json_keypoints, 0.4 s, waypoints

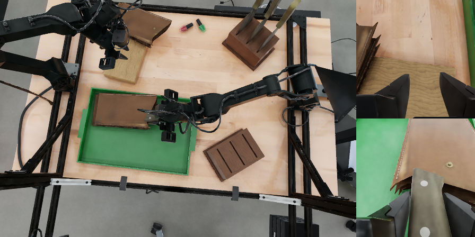R -119 89 79, -2 75 -66, 100 3 0, 30. L 95 212 135, -2 -49 -87, -100 5 0, 28. Camera -298 0 967, 20 1 -98, 8 -100 1
{"right": {"points": [-116.3, -1.3, 158.4, -143.6, 88.1, 79.1, -93.8, 89.5, 79.3]}, "left": {"points": [97.6, 271.5, 239.6, 71.1, 213.4, 135.3, 118.6, 211.2, 135.3]}}

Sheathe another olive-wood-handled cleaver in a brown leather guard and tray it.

{"right": {"points": [-116.2, -0.3, 157.3, -150.2, 88.8, 78.0, -87.6, 90.6, 77.9]}, "left": {"points": [97.3, 271.8, 239.4, 70.9, 213.6, 135.0, 118.6, 211.4, 135.1]}}
